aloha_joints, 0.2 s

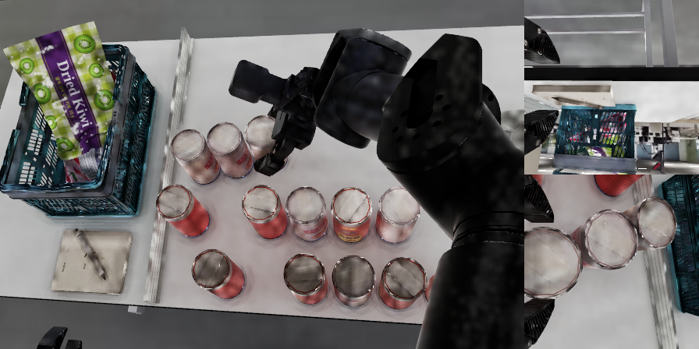R joints 99 -160 -53 -55 -69 6 30, 534 -70 74, 11 51 -85, 98 -22 -1, 85. L joints 43 35 -29 -94 126 -24 -44, 183 289 32, 95 -4 -31, 31 -2 95, 54. Camera 145 -206 866, 38 16 -91, 3 -99 -16
[0.747, 0.612, -0.501, -1.637, 2.193, -0.420, -0.773, 0.54, 1.733, -2.793, -0.918, -0.967, -1.201, 0.105, 0.527, 0.85]

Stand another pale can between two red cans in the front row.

[0.747, 0.612, -0.501, -1.637, 2.193, -0.420, -0.773, 0.55, 1.748, -2.804, -0.918, -0.939, -1.197, 0.093, 0.528, 0.48]
